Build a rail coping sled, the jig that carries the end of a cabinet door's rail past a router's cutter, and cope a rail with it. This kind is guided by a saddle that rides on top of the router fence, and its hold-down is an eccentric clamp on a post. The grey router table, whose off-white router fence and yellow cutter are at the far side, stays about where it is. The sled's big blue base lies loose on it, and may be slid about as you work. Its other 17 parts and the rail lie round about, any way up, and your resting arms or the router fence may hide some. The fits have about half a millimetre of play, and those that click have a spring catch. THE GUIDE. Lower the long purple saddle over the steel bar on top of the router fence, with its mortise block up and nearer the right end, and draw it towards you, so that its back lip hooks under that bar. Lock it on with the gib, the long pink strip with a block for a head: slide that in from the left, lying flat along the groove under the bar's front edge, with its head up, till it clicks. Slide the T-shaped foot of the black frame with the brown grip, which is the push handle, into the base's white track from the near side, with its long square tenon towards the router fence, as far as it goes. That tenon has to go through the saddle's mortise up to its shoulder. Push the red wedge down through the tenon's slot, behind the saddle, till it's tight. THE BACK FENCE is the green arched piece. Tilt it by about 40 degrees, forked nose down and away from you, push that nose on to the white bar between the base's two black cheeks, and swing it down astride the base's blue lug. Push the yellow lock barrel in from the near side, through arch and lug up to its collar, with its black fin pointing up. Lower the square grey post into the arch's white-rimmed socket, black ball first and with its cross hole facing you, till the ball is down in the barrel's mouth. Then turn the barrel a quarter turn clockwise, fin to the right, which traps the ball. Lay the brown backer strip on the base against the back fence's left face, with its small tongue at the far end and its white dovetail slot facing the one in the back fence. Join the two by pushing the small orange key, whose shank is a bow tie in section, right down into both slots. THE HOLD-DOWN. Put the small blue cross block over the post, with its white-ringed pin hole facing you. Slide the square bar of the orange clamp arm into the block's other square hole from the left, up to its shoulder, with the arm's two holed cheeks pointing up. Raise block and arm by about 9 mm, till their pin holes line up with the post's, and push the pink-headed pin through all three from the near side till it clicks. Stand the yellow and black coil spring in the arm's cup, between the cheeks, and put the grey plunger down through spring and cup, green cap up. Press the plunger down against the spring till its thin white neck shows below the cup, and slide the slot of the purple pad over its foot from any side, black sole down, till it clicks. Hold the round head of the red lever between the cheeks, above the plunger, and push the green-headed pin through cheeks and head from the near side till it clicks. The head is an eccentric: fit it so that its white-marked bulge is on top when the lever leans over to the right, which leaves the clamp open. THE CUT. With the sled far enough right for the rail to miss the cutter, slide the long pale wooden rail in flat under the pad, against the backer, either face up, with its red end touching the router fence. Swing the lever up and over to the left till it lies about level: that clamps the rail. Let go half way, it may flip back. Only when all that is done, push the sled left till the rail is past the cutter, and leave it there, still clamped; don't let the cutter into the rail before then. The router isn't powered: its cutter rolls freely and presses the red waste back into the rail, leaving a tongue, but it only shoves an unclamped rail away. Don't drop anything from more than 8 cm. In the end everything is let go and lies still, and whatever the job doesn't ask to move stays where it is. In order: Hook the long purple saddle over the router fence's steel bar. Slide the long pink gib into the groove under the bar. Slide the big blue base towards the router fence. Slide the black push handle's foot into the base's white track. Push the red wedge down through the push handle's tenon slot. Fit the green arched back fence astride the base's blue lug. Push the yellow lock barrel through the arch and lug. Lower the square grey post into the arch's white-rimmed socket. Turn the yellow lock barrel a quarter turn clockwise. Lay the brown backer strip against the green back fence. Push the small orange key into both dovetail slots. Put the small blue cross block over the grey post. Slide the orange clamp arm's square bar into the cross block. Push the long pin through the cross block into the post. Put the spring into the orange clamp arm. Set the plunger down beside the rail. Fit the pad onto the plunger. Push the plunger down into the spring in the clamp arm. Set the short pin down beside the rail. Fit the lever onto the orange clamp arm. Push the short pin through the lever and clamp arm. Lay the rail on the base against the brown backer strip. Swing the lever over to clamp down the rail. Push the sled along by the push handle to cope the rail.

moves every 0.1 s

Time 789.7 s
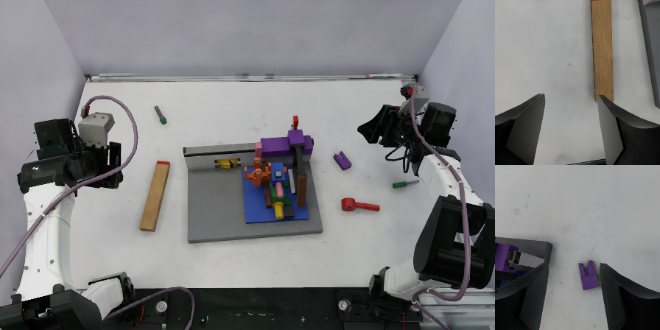C558 R581697399461540583590536525053 L417692360511577563598500482056

R531509532503506490500
R526509525502505492500
R527512523501506492500
R528511524502506491500
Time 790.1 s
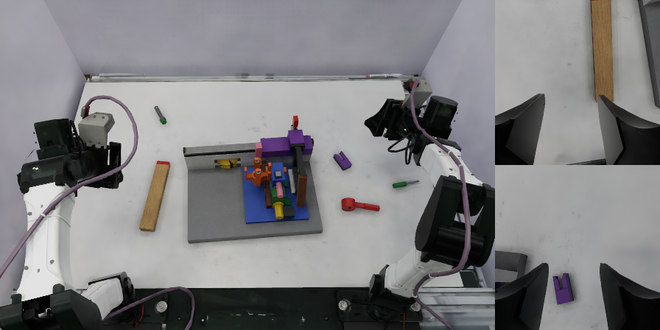C558 R588701408467542585593529522053 L417692360511577563598500482056

R532512530502507490500
R535516532501507489500
R536518531500508489500
R531515526500507490500
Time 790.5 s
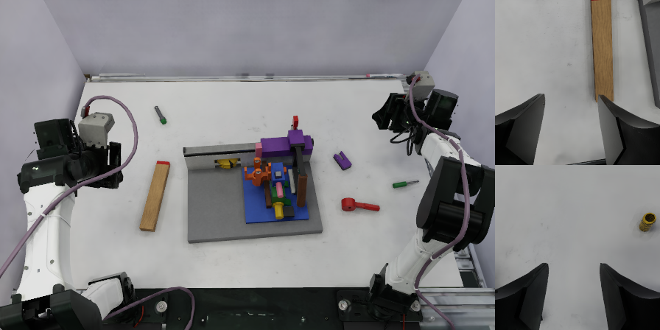C558 R597706417475544586596521517053 L417692360511577563598500482056

R532515526500507490500
R533516526499508489500
R528513521500507491500
R527516520499507491500
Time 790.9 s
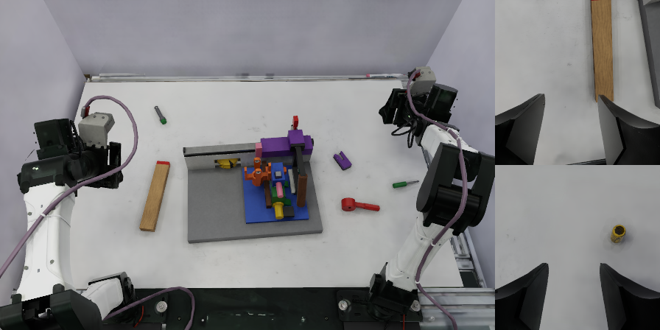C558 R605711425483546587598512512053 L417692360511577563598500482056

R527517519498507492500
R523510517499506493500
R523512516498506493500
R520513512497506494500
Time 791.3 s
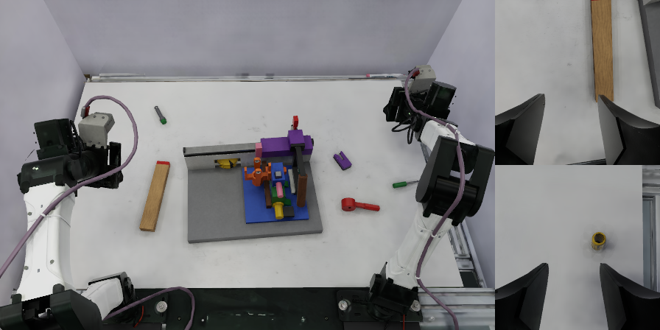C558 R610715431490547587599506509053 L417692360511577563598500482056

R518510511498505495500
R515513509497505495500
R513514506496505496500
R513512507496505496500
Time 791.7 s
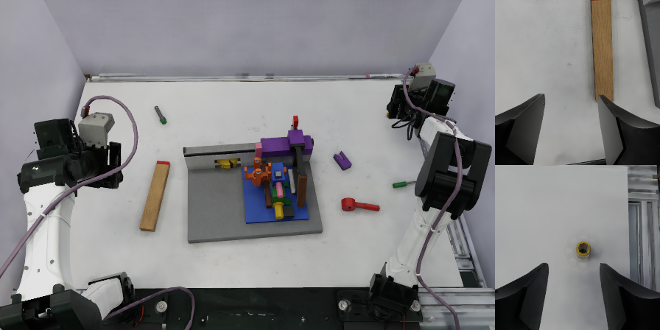C558 R614718435495548588600501506053 L417692360511577563598500482056

R509511504496504497500
R505511502496503499500
R502513500496503500500
R501514501497502500500
